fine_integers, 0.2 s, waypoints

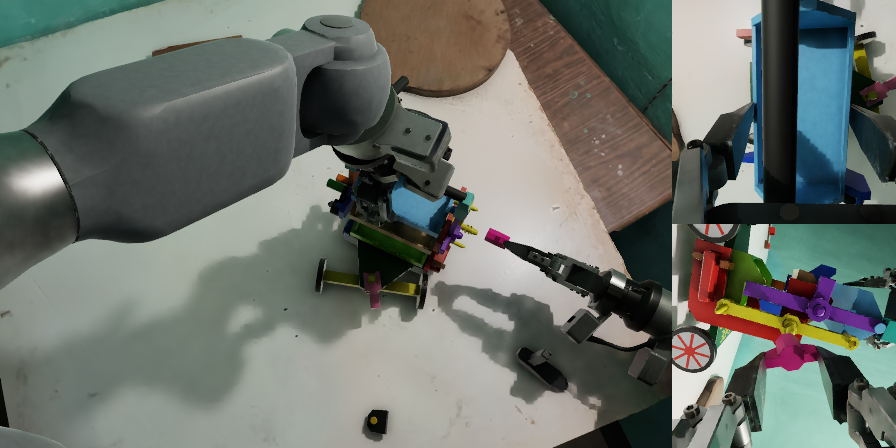R 450 -80 123, 40 92 -2, -35 17 92, 38. L 484 73 200, 7 -31 -95, -90 39 -19, 65. Camera 183 140 922, 33 2 -94, 6 -100 0
44996,-7954,12276,134,19167,17375,3770,48401,7281,20018,16172,-25239,4541,6512

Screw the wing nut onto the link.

44744,-7587,12275,-209,18939,17521,0,48387,7274,20022,16188,-25225,4524,2414
